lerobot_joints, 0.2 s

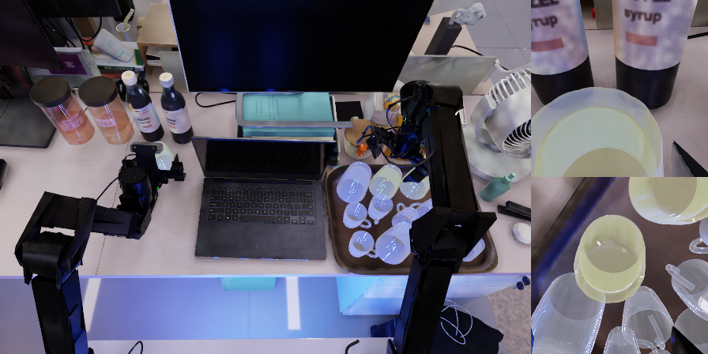R joints -8 131 135 -90 1 42, 447 -354 132, 2 -3 -100, -75 -66 0, 82. L joints -9 124 55 55 -5 -1, 536 233 41, 95 -6 -29, -6 -100 0, 85. Camera -4 -29 847, 51 -3 -86, -1 -100 2
{"right_j1.pos": -7.6, "right_j2.pos": 131.0, "right_j3.pos": 134.8, "right_j4.pos": -90.0, "right_j5.pos": 0.7, "right_j6.pos": 41.9, "right_grip.pos": 93, "left_j1.pos": -8.9, "left_j2.pos": 124.0, "left_j3.pos": 54.7, "left_j4.pos": 55.0, "left_j5.pos": -5.3, "left_j6.pos": -0.7, "left_grip.pos": 97}

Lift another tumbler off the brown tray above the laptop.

{"right_j1.pos": -8.4, "right_j2.pos": 132.1, "right_j3.pos": 135.5, "right_j4.pos": -89.7, "right_j5.pos": 1.3, "right_j6.pos": 40.7, "right_grip.pos": 94, "left_j1.pos": -9.1, "left_j2.pos": 121.0, "left_j3.pos": 51.4, "left_j4.pos": 54.3, "left_j5.pos": -5.3, "left_j6.pos": -0.6, "left_grip.pos": 98}
